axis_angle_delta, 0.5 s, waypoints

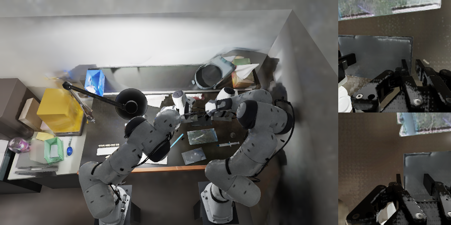R 519 -346 16, -1 17 -98, -1 98 17, 44. L 519 -201 17, 1 -31 -95, -1 95 -31, 21. Camera -181 -16 1259, 53 -2 -85, -4 -100 0

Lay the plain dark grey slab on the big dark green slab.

right position: 0.0 1.2 0.3; rotation: 0.68 -0.72 0.15 0.2; gripper: 4.4
left position: 0.0 -1.1 0.2; rotation: 0.66 -0.04 -0.75 0.2; gripper: 2.1
